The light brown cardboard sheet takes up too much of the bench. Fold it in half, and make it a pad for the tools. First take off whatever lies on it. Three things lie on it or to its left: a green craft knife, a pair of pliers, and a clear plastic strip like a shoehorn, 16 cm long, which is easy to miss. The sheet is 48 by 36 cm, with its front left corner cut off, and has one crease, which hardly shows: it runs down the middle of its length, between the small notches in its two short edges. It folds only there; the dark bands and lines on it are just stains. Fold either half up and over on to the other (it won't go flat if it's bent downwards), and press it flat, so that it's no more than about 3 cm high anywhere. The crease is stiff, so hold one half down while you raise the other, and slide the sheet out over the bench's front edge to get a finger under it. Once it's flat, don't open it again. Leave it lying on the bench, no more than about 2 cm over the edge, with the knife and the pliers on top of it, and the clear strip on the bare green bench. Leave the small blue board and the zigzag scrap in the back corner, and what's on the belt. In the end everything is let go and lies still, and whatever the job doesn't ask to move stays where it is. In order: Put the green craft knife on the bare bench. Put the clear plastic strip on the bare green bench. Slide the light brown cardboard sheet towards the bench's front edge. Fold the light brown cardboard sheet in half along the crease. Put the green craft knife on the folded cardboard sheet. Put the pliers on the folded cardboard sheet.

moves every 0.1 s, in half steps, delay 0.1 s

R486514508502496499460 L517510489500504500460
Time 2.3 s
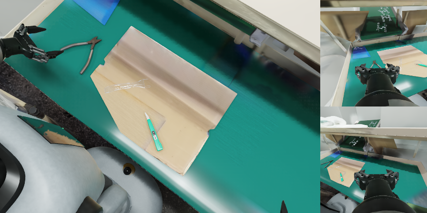C572 R576665243522559578596501472103e485627135 L413703367561560551563502422102e326651249

R472530517502494499460 L534520475498510501460
R450554530502490499460e488480497 L563532457498516501460e474484531
R436566541503484498470e489480496 L583542447498522501474e469488545
R420580544502482499482 L593552431497526502486
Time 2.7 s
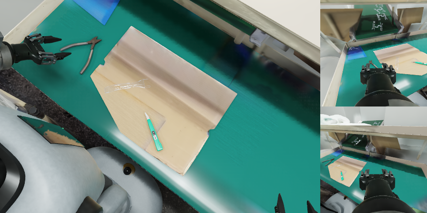C572 R568674249518557580598499479052e484626134 L424709359566562544554502416052e324651254

R417580546503482498491 L596552434498524501494
R412578550506480498500 L599552431496524501500
R412576550506482498500 L597552433497526502500e496534578
R410574551503482500500 L588548440498524501500e498534578
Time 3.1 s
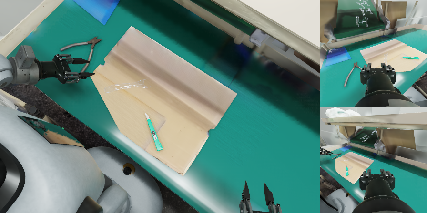C572 R552690258509554584600495492044e485626135 L444720346571563531539502408047e322656265

R406570552503478500500 L579548442497522502500
R404566553498478501500 L554536459497516502500
R405566551494478502500 L536522474498510501500
R400558551494476502500 L516514488
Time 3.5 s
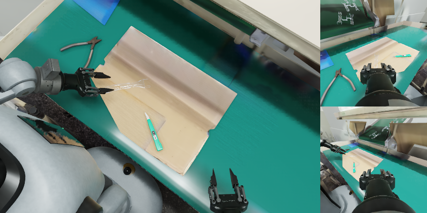C572 R534705268497556583600495507044e493628136 L456727337574564521527500404047e323662276

R399558550493476503500 L505504496
R402554547493476503500 Le492492516
R407548546494476502500 Le489490519
R413542541493480501500
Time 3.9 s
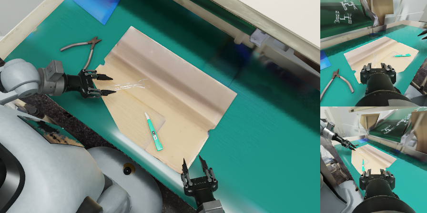C572 R515716278483560578597497523044e508633140 L457727337573565521527501404047e323662278

R418540538493482501500
R422534537494482502500
R431532535496482501500
R452524526497488500500 Le491490520
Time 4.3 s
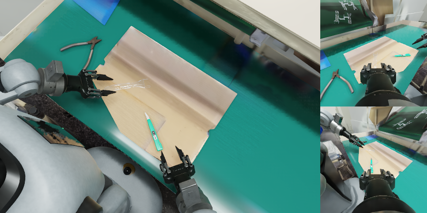C572 R499724285474564573594499535044e518640147 L457727337574565521527501404047e323662279

R467518519498492501500 Le490488523
R482510509
R495504504
hold
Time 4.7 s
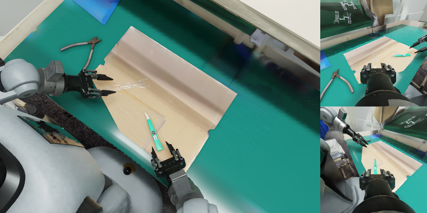C572 R495726287471564571592499539044e520645150 L457727337573565521527501404047e322661281

hold
hold
hold
hold
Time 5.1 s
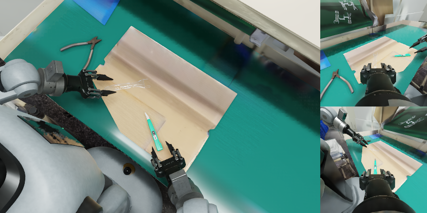C572 R495726287471564571592499539044e520646150 L457727337574565521527500404047e322661282

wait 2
R492510516 L515510506500502500500
R487520531500502500500 L533520512500506500500
R481528546 L541530519500508500500
R479534550501504502500 L542538520500510500500
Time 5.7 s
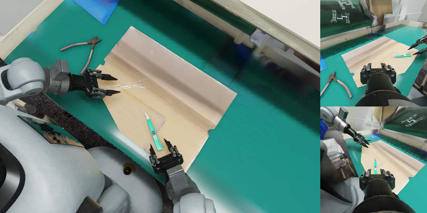C572 R493731292472564571593499538044e518653153 L463730339575564518523500403047e325665286

R486536534 L526542513e520520541
R494538515 L509540508e509508524
R501530504 L500532500
R500518500 L500518503
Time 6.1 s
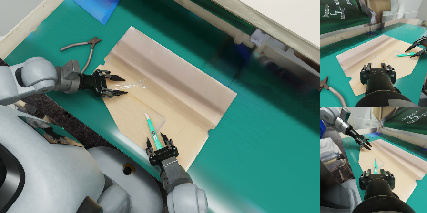C572 R491737297472564572593499537044e514662157 L466737340575564516521500402047e328669292

R500506500 L501506504
hold
hold
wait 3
R500502500500500500460 L500500500500500500460
